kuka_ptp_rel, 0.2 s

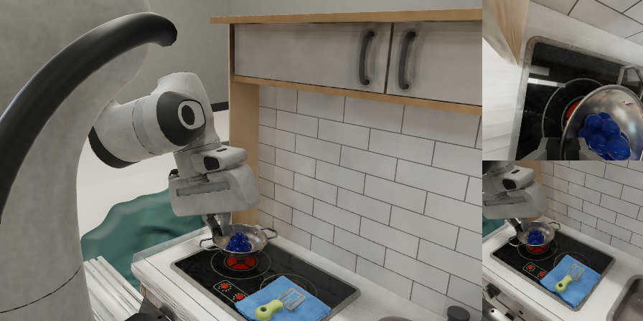R joints 77 38 -36 -145 19 163 62, 359 173 49, 4 -35 -93, 15 -92 35, 4. Camera -49 -335 398, 64 70 -32, 74 -67 0

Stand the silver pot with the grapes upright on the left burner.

PTP_REL {A1 -0.92, A2 0.65, A3 0.84, A4 0.38, A5 0.02, A6 0.49, A7 0.04}
GRIP(0.0)
